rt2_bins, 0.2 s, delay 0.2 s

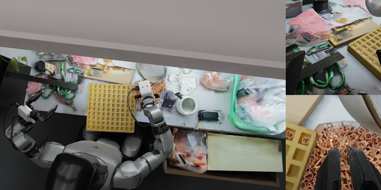R 340 -103 64, 52 32 -80, 53 -85 0, 10. L 163 276 174, 88 -38 -27, -39 -92 4, 82. Camera 248 -124 1011, 6 2 -100, 29 -96 0

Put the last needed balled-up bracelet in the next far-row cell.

0 121 160 126 127 127 121 255 128 128 128 128 128 128 0
